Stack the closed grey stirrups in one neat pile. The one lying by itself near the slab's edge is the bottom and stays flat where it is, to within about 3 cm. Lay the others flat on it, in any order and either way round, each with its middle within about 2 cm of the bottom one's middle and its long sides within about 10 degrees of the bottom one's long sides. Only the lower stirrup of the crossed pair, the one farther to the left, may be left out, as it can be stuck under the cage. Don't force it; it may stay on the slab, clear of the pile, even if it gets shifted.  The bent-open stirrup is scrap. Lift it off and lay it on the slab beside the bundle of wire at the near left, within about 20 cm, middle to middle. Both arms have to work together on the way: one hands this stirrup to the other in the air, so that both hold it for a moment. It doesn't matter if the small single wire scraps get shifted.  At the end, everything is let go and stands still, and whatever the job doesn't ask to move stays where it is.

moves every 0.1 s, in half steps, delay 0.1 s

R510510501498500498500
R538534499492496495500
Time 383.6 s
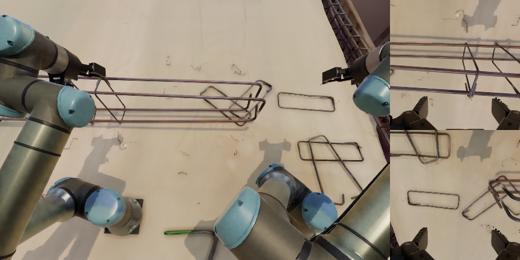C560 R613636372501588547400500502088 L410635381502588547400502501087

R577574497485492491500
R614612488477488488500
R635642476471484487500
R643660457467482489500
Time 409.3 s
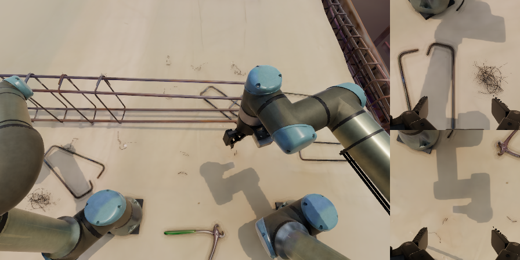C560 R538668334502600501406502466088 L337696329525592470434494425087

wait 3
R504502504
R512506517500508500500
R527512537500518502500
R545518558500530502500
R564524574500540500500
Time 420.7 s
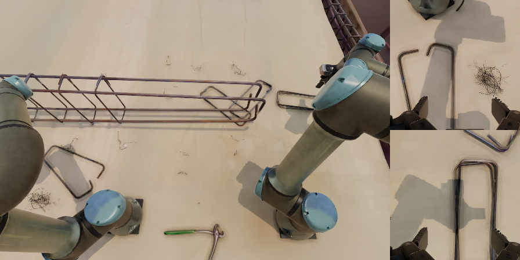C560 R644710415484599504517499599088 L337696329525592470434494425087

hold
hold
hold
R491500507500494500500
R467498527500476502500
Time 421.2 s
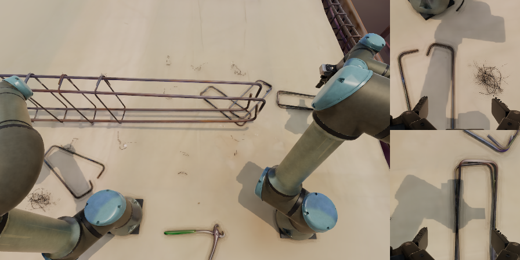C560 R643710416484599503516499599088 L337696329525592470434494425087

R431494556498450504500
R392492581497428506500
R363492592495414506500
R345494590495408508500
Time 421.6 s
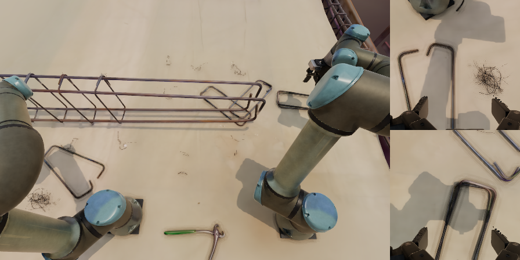C560 R627709428482598495478500597088 L337696329525592470434494425087

R338496580495408510500
R346498562495416510500
R371500545497434508500
R415500526497458506500
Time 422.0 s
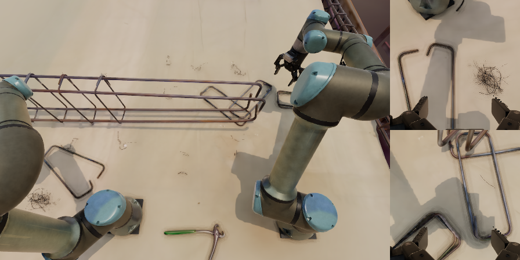C560 R599708440482597483431500572088 L337696329525592470434494425087

R461500511498480504500
R490500503
hold
hold
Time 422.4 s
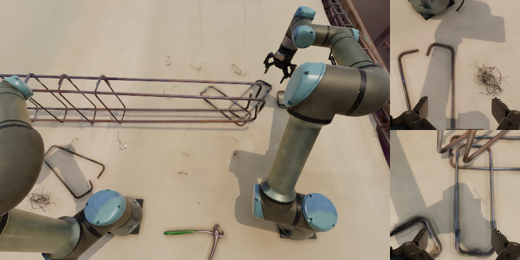C560 R594708442482596480425500566088 L337696329525592470434494425087

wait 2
R494520495
R480566482
R461622460500502500500
R447652441
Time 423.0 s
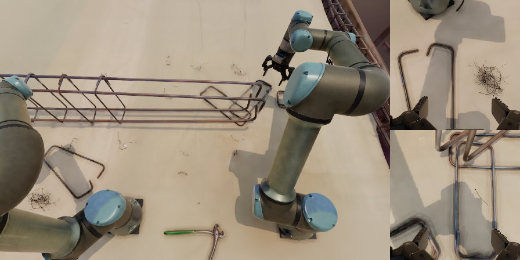C560 R591718439483597480425500566088 L337696329525592470434494425087

R448642433
R461600446
R482548472
R495512491
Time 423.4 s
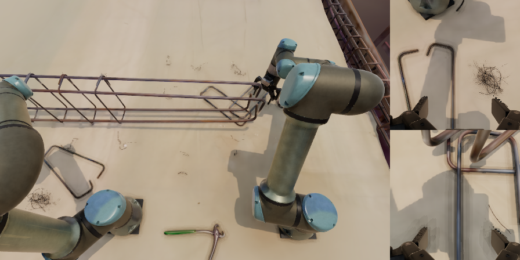C560 R584738430482597481425500567088 L337696329525592470434494425087

hold
hold
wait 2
R500500500500500500460
R500500500500500500460
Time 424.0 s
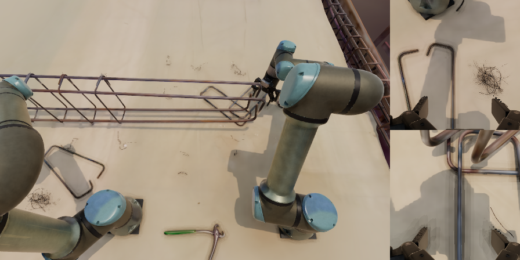C560 R584738429482596480425500567087 L337696329525592470434494425087

R500498500500500500460
R500500500500500500460
R500500500500500500460
R500500502500500500460
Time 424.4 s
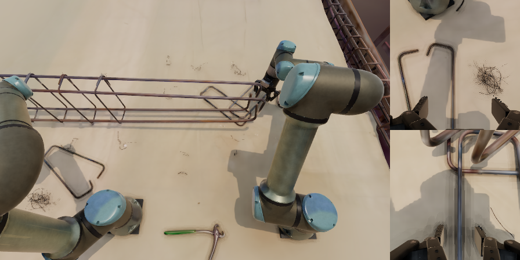C560 R584738429482596480425500567036 L337696329525592470434494425087

R500500500500500500464
R500500500500500500479
R500500500500500500493
R500500500500500500493
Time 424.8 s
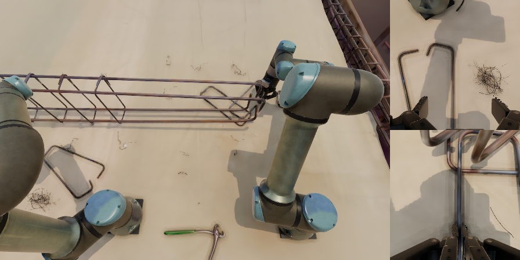C560 R584738429482596480425500567007 L337696329525592470434494425087

R500500500500500500493
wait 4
R500492500509500495493
R500482500515500491493
R500474500519500488493
R500474500515500487493
R500480504513500489493
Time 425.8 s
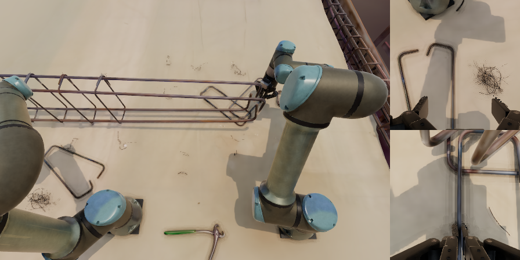C560 R584735429488599490425498567007 L337696329525592470434494425087

R501484508509500491493
R504490518509500493494
R506492523509500493493
R507492529509500493493
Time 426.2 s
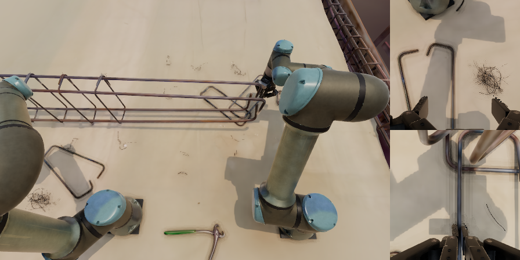C560 R584732432494600495425498567007 L337696329525592470434494425087

R508492527507500493494
R508492527507500493493
R508490527509500493493
R508488527509500493493
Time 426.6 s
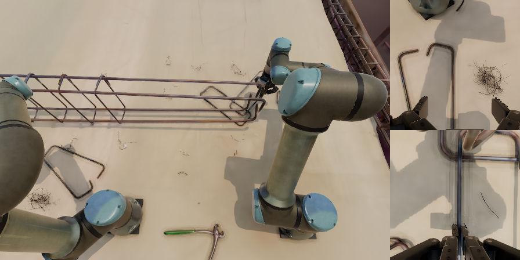C560 R585731436498600500425499566007 L337696329525592470434494425087

R509486529509500491493
R506486527509500493493
R506486527509500493493
R504490520507500495493
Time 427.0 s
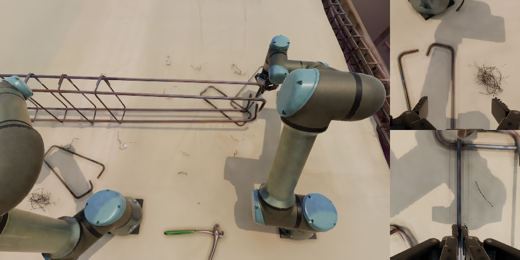C560 R587728441503600505425498567007 L337696329525592470434494425087

R503492516505500494493
R503486512
R505476516
R509438531
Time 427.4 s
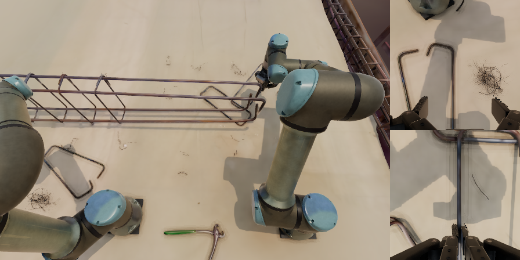C560 R587726443505600507425499566007 L337696329525592470434494425087

R514404545
R513422535
R507466515
hold
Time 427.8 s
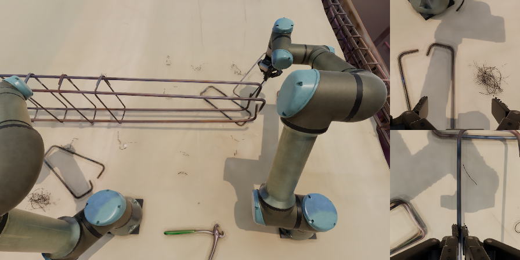C560 R589714449505600507425499567007 L337696329525592470434494425087

hold
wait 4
R520498498498508502493
R576496485495526508493
R648494465491552515493
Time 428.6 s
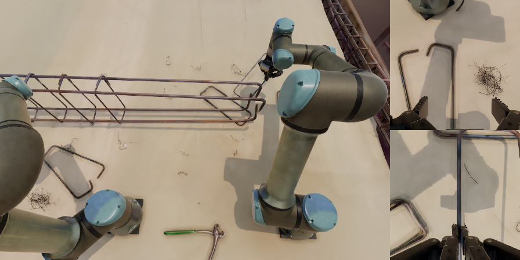C560 R593714448504600506429499570007 L337696329525592470434494425087

R708490439488574521493
R733488413486588525493
R731482394486594527493
R703482390486588525493
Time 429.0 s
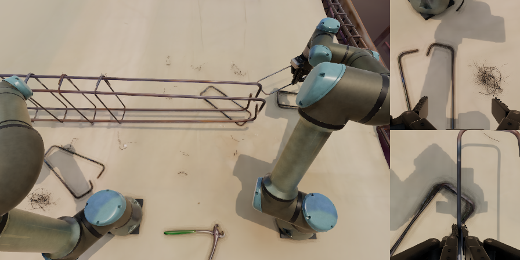C560 R633711434490600499473498596007 L337696329525592470434494425087

R660484402488574521493
R601490431493548513493
R543496468497522508493
R507500491
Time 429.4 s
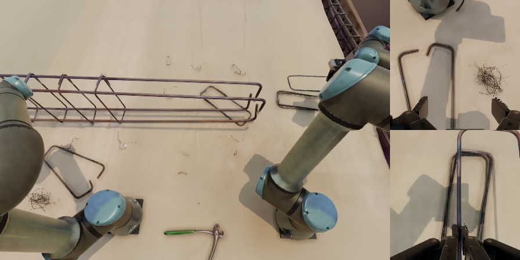C560 R655709421480598499507502600007 L337696329525592470434494425087

hold
hold
hold
R494532495
R482600480
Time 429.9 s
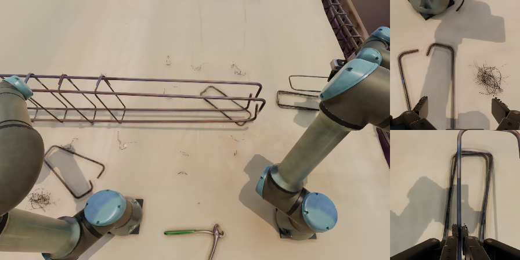C560 R654710421480598499507502600007 L337696329525592470434494425087

R465658465
R463648461
R478578478
R493522493
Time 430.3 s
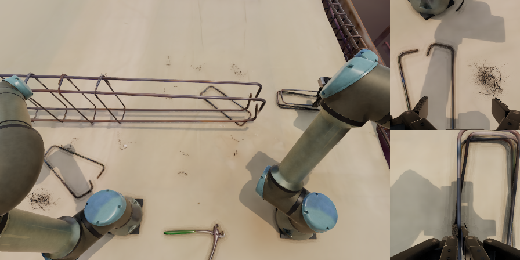C560 R649733415480598499507502600007 L337696329525592470434494425087

hold
hold
hold
R500502500500500500519
R500502500500500500519
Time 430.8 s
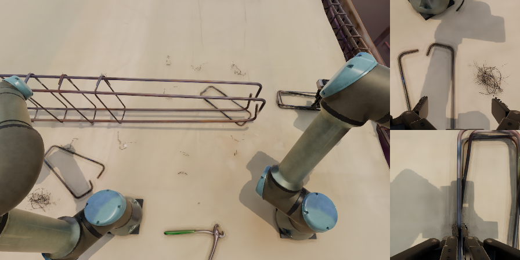C560 R649733415480598499507502600007 L337696329525592470434494425087

R500502500500500500519
R500500500500500500509
R500500500
hold
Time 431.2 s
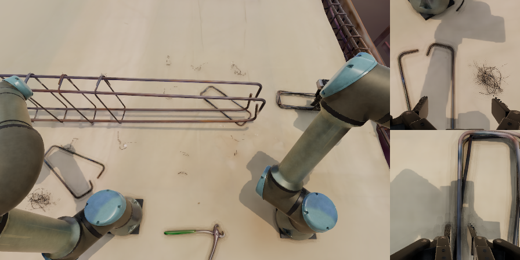C560 R649733415480598499507503600026 L337696329525592470434494425087

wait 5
R500486500
R500470500
R500428500500500500540
R502398502500500500540
R502378502500500498540
R502380502500500498540
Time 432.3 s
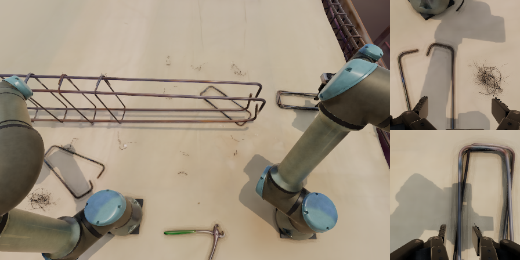C560 R649718415479598499507503600051 L337696329525592470434494425087

R500424500500500498537
R502466500500500500525
R500498500500500500512
hold
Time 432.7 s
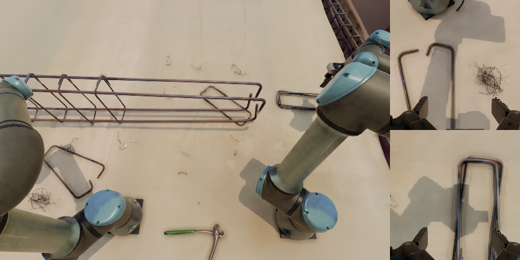C560 R649708415480598499507503600088 L337696329525592470434494425087

hold
hold
hold
hold
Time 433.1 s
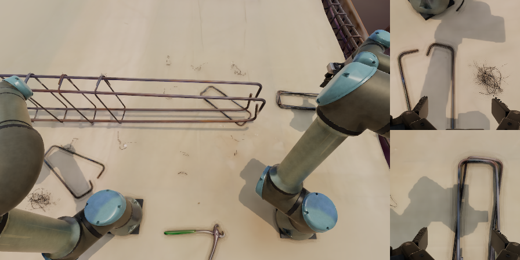C560 R649708415480598499507503600088 L337696329525592470434494425087

hold
hold
hold
hold
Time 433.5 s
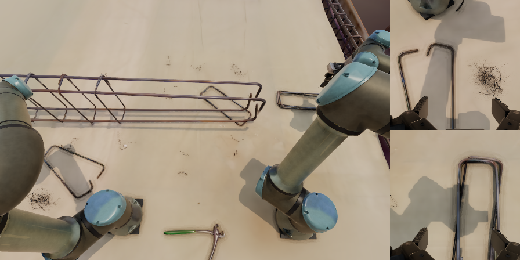C560 R649708415480598499507503600088 L337696329525592470434494425087

hold
hold
hold
hold
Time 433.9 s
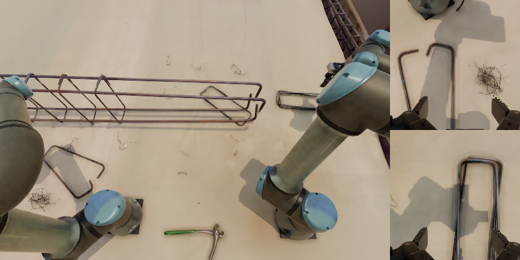C560 R649708415480598499507503600088 L337696329525592470434494425087

done
